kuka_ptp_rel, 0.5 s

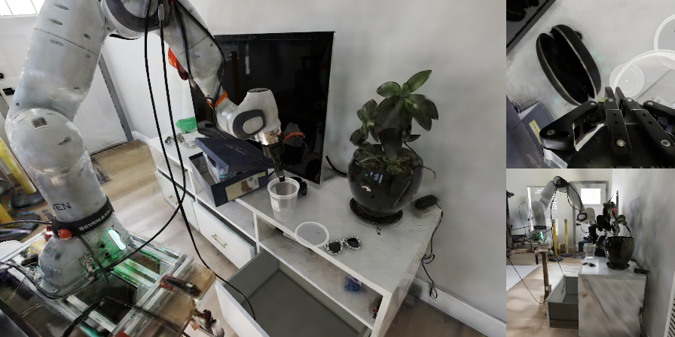R joints -16 34 -13 -122 5 166 -148, 519 -311 638, 9 -18 -98, -89 -46 0, 6. Camera -203 -629 1168, 73 45 -52, 48 -88 -9

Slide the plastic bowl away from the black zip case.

PTP_REL {A1 -1.70, A2 1.23, A3 0.48, A4 3.70, A5 -0.12, A6 -2.29, A7 -0.99}
GRIP(0.0)
